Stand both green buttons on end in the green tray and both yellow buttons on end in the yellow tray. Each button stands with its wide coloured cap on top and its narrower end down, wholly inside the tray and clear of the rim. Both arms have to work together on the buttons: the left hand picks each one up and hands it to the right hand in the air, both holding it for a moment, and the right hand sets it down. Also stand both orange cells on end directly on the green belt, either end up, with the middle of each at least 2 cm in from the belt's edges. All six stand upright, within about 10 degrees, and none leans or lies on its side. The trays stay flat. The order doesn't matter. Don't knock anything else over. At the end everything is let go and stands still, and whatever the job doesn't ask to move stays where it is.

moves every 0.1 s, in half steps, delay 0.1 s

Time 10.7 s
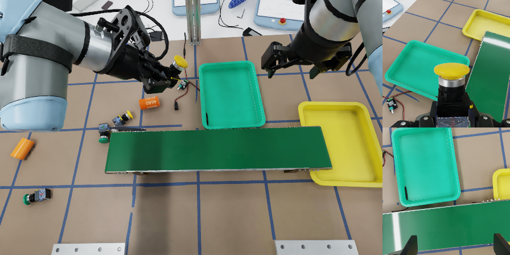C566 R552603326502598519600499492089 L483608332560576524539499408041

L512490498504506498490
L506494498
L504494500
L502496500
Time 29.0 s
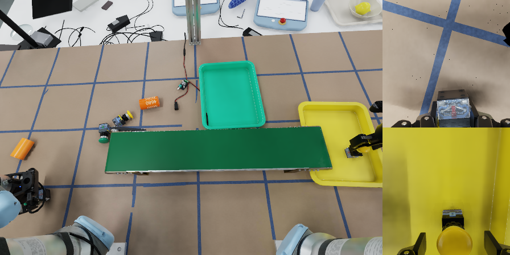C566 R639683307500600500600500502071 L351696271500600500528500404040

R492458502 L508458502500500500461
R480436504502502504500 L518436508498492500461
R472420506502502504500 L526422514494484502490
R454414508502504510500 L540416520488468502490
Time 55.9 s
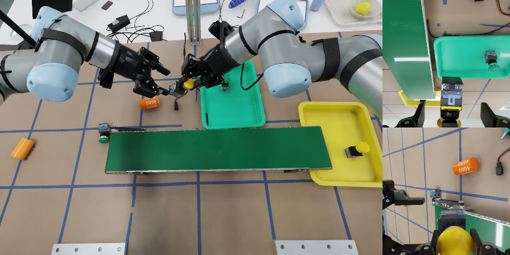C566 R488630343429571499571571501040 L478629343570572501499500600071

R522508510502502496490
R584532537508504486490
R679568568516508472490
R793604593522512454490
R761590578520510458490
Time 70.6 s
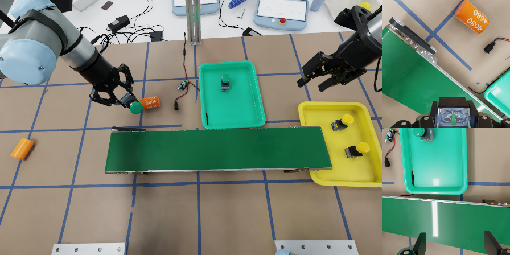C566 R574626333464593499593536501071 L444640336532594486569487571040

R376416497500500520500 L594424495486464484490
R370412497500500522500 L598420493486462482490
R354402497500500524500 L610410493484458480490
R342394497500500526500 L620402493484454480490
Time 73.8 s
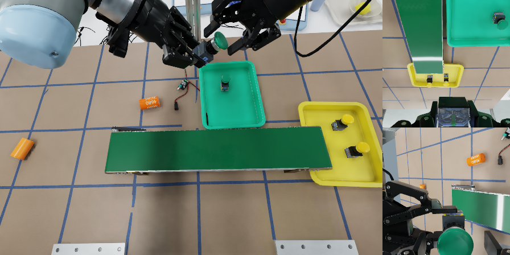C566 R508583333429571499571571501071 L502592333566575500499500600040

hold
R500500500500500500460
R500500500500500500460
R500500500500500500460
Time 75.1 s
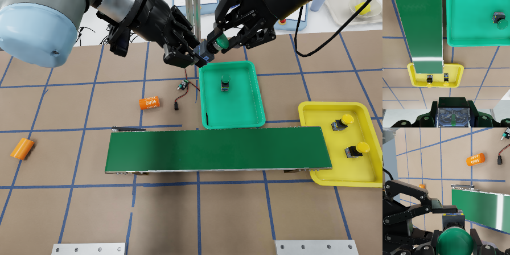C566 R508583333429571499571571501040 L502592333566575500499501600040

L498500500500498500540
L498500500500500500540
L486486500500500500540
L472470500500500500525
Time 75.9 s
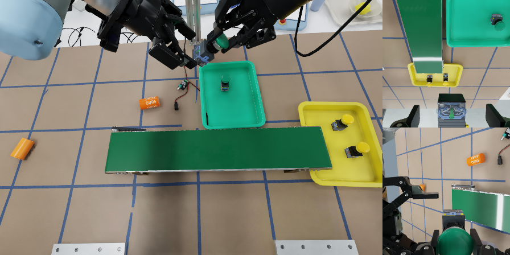C566 R508582333429571499571571501040 L498588333566575500499500600082

L486478498
L492488498
L496492500
L498494500
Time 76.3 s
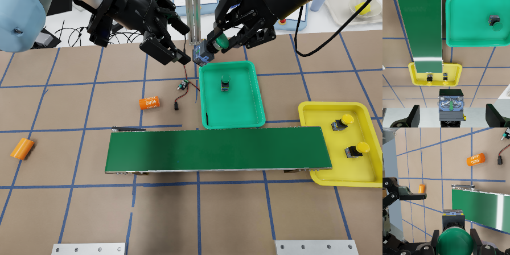C566 R508582333429571499571571501040 L496585333566575501499500600081

L500496500
hold
hold
hold
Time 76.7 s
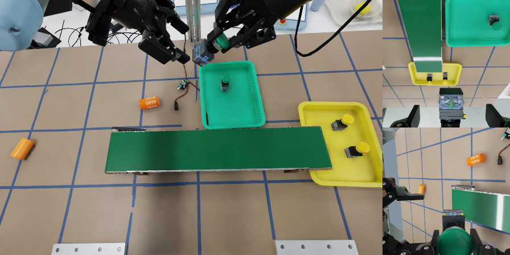C566 R508582333429571499571571501040 L496584333566575501499500600081

R502516506500500496490
R508558522498498486490
R520620544496498472490
R535690568494496454490
R549754588493496438490
R543714574496498448490
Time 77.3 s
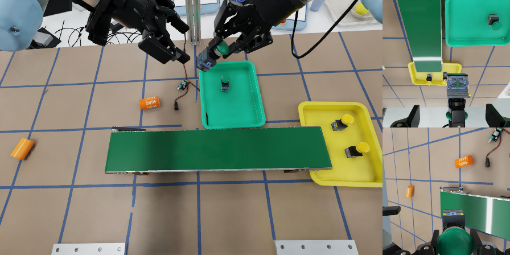C566 R510594338437577498577563501040 L496584333566575501499500600081

R553744582495498440490
R561764583499500434490
R551714566500500446490
R557732570501500438490
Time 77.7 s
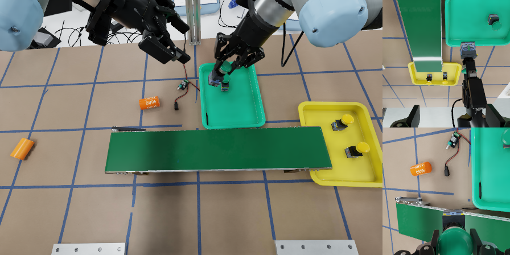C566 R516623348458591496591542501040 L496584333566575501499500600081

R561732565503500436490
R563732563505500436490
R558710555507500440490
R546664542508500452490
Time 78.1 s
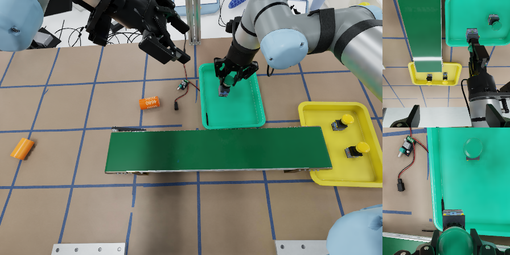C566 R523651356483598497598517501040 L496584333566575501499500600081

R530610526506500468490
R518566514502500482490
R510536506500500490490
R506518502
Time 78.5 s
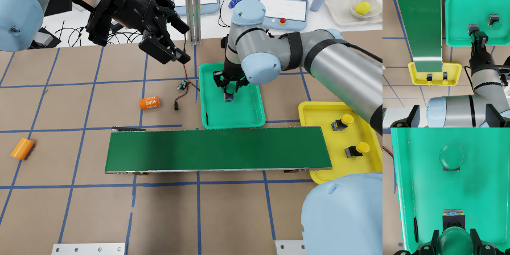C566 R528666360498600500600502502040 L496584333566575501499500600081

R504510500
R502506500
hold
hold
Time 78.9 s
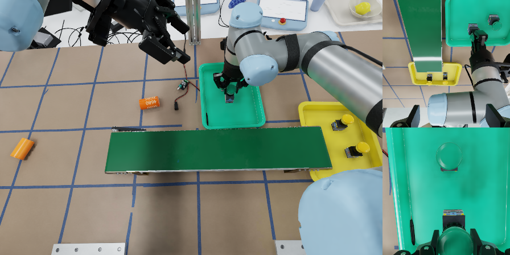C566 R528667360500600500600500502040 L496584333566575501499500600081

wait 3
L488520516
L457578560500496502500
L409662617500490506500
L413652609500490506500
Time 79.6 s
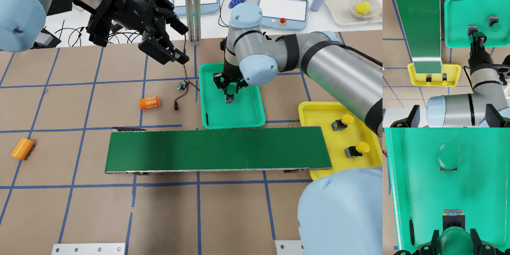C566 R528668360500600499600500502040 L494588336566575501499500600081

L365726641500486508500
L391680607500488506500
L343752623500484508500
L375698591500488506500
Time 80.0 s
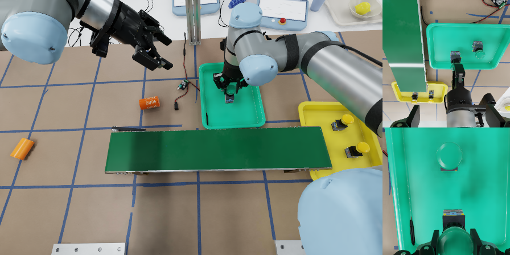C566 R528668360500600499600500502040 L481611351563577504494500600081

L329764594498484508500
L367704565498488506500
L331756558498486508500
L370694537498488506500
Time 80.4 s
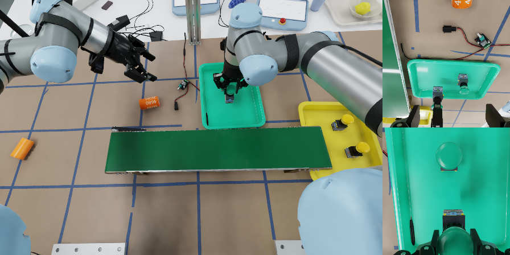C566 R528668360500600499600500502040 L463638362561579508488500599081

L350726523498486508500
L388668511500490506500
L384674501500490506500
L402646495500492504500
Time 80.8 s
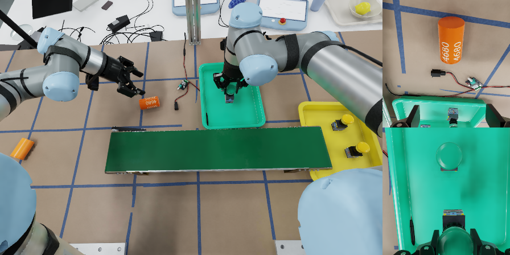C566 R528668360500600499600500502040 L448661366558581510483500599081

L428606495500494504500
L454568494
L474538496
L488518498
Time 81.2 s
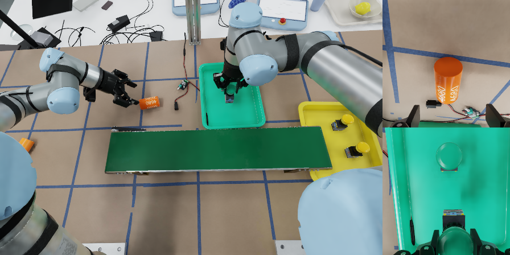C566 R528668360500600500600500502040 L437677365556582512480500598081

L494508498
L496504500
hold
hold
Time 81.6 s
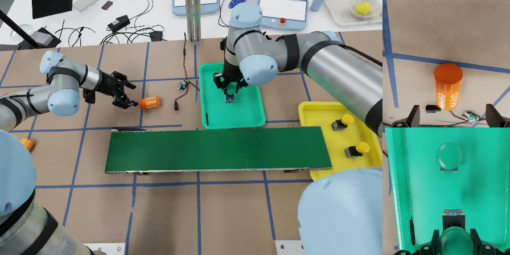C566 R528668360500600500600500502040 L436679365556582512480500598081

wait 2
R500508500 L506506500
R500516500 L510512500
R500522500 L514518500
R500530500 L518524500498502498500
R500534498 L520526500
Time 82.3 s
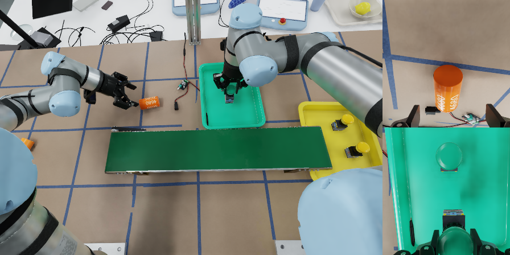C566 R528668360500600500600500502040 L436680365556582512480500598081

R500536498 L520528500
R500536498 L520526500
R500530500 L516522502500502500500
R500528500 L518522502
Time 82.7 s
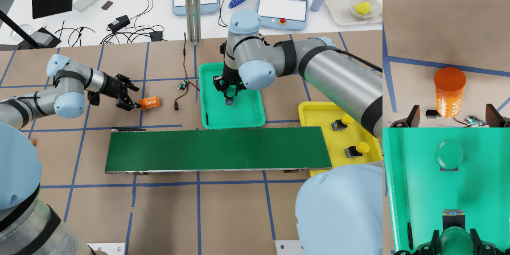C566 R528672360500600500600500502040 L438684365556582511480501598081

R500526500 L518522502
R500526500 L518524502
R500526500 L518524502
R500526500 L518524502
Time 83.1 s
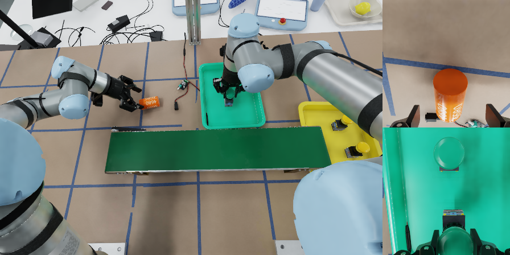C566 R528674360500600500600500502040 L440686365556582511481500598081

R500526500 L518522502
R500524500 L516520502
R500522500 L516518502
R500520498 L514516502
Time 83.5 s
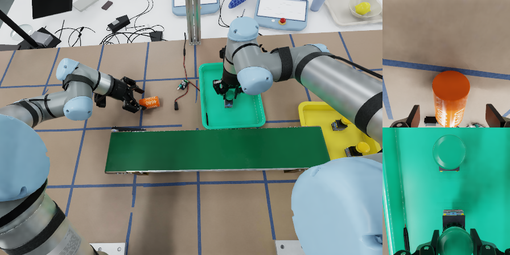C566 R528677360500600500600500502040 L442689366556582511481500598081

R500518498 L512514502
R500516498 L512514500
R500516500 L510512500
R500514500 L510510500
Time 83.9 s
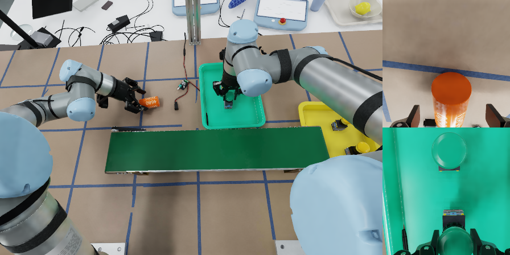C566 R528679360500600500600500502040 L443691366556582511481500598081

R500514500 L510510500
R500512500 L510508500
R500512500 L508508500
R500512500 L508508500
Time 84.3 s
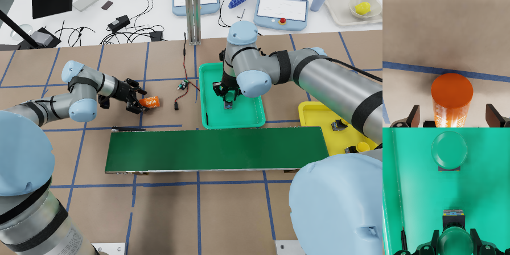C566 R528680360500600500600500502040 L444692366556582511481500598081

R500512498 L508508500
R500510498 L506506500
R500510498 L506506500
R500510500 L506506500
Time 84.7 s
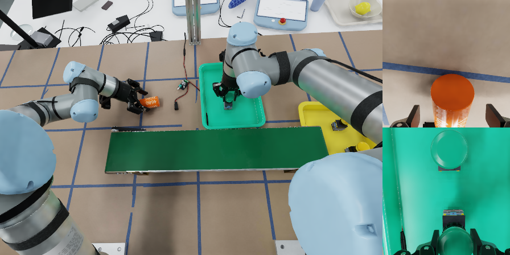C566 R528681360500600500600500502040 L445693366556582511481500598081

R500512500 L506506500
R500512500 L508506500
R500512500 L508506500
R500512500 L508506500
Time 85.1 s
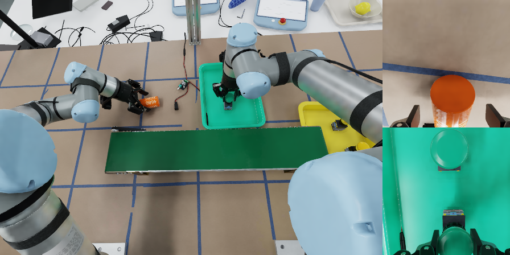C566 R528682360500600500600500502040 L445694366556582511481500598081

R500512500 L506506500
R500510498 L504504500
R500508498 L504502500
R500506498
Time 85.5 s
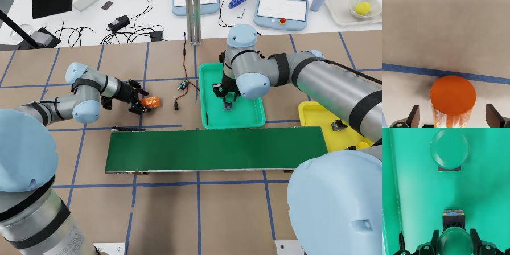C566 R528682360500600500600500502040 L446694366556582511481500598081

R500504500
R500504500
R500504500
hold
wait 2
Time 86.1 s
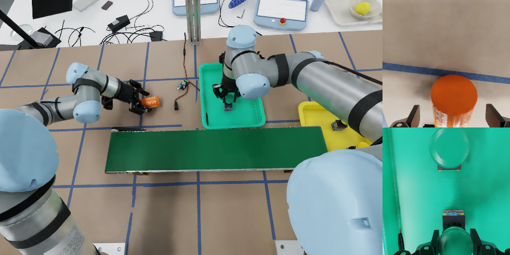C566 R528683360500600499600500502040 L446695366556582510481501598081

R500498500502500500531 L500500502500500500460
R500498500502500500531 L498500502500500500460
R500498500502502500531 L498500502500500500460
R500498500500502500531 L498500500
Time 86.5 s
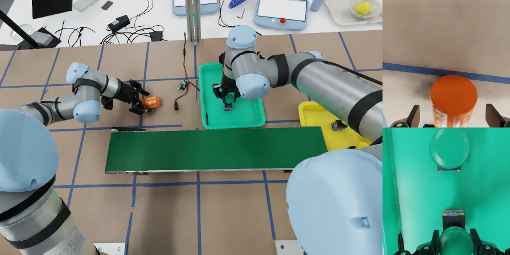C566 R528683360500600500600500502044 L446695366556582511481501598076

R500496500500500500523 L500500500500500500460
R500496500500500500508 L500500500500500500460
R500468500 L500470496500500500460
R500438500 L502440492500500500460
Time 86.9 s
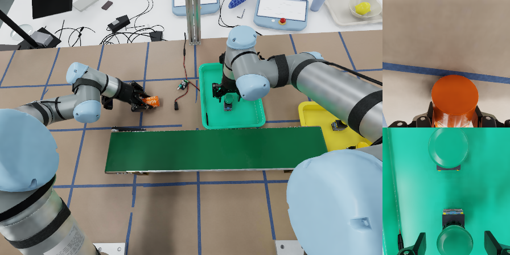C566 R528683360500600500600500501071 L446695366556582510481501598046

R498410502 L504410480504506504460
R498392502 L508390472510510510490
R500384500 L512380454516522520490
R500380500 L517378440522530528490
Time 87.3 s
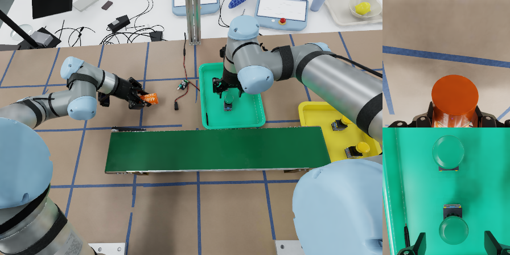C566 R528674360500600500600500501071 L446686365555583511483499598046

R500378500 L521376422526536534490
R500376500 L523376408528540536490
R500386500 L525386404530542538490
R500394500 L523396404530544540490
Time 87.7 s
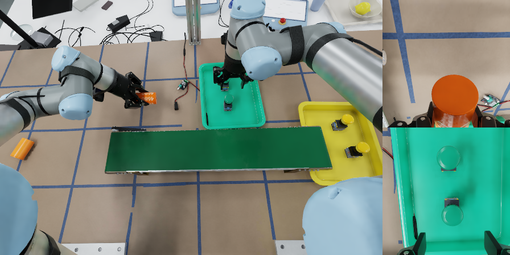C566 R528660360500600500600500501071 L449671357546588512497488599046

R500414500 L521414416528540536490
R500430500 L517430430524534530490
R500454500 L512452450516524520490
R500472502 L508470468510514512490
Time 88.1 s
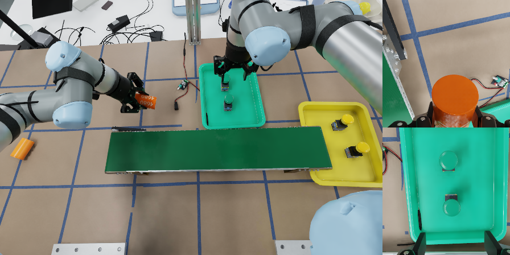C566 R528649360500600500600500501071 L451660347535592516516477596046

R500484502 L506484482506508508490
R500492502 L504492490502504504490
R500496502 L502496494
L502498496
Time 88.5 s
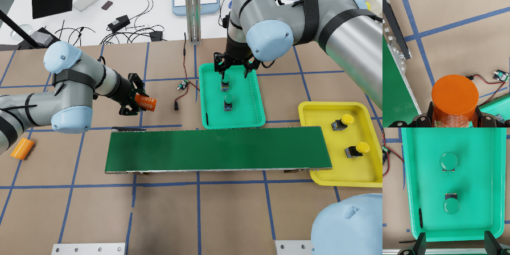C566 R528646360500600500600500501071 L452657344532593517522475594046

hold
hold
L502504498502502502490
L506512496506508508490
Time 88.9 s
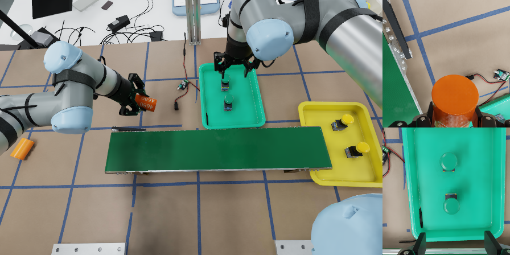C566 R528645360500600500600500501071 L452657343531593517522475594046

L510524492514518516490
L518538488522528526490
L524550482530540538490
L528556474538550548490
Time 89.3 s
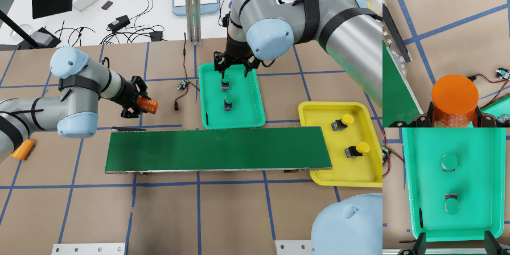C566 R528645360500600500600500502071 L453660342527594520530472591046

L532558466544558556490
L534554458551562564490
L536544448555566568490
L533528438557566572490
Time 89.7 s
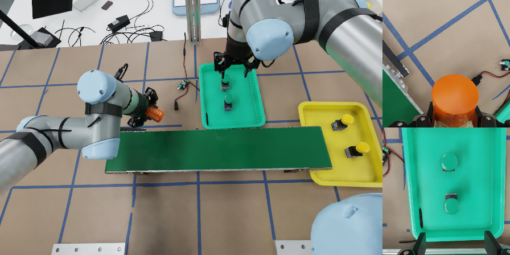C566 R528646360500600500600500502071 L457666338512594533557466575046

L531512428559564573490
L525494418559560573490
L517478410557554572490
L509464404553548568490
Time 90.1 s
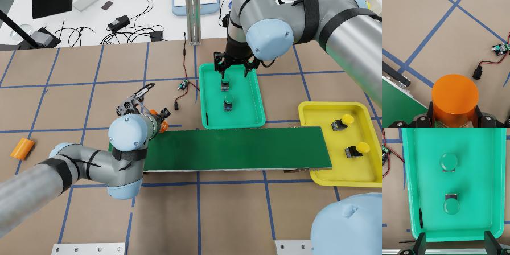C566 R528646360500600500600500502071 L460669332498586551581471552046

L503456402549540562490
L495452404544534556490
L491454412538526548490
L489458424530520538490
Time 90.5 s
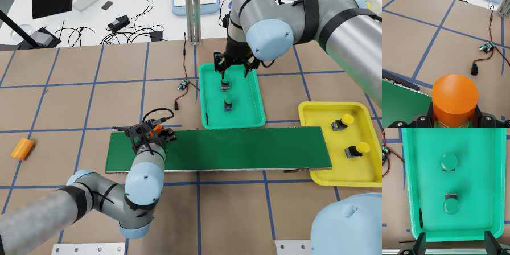C566 R528646360500600500600500502071 L462664319487569572596489527046

L489468442522514528490
L494480462514508518490
L496490478508504510490
L498496490504502504490
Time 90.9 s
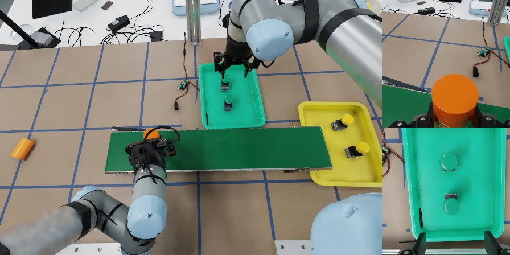C566 R528646360500600500600500502071 L461659311484559579598499520046

L498500496
hold
hold
L500514502
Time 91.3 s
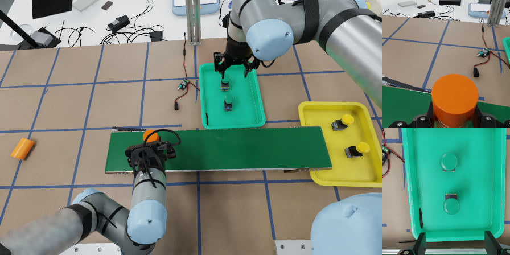C566 R528646360500600500600500502071 L460659310484557580598500519046

L500526502
L500536502
L500544500
L500536500
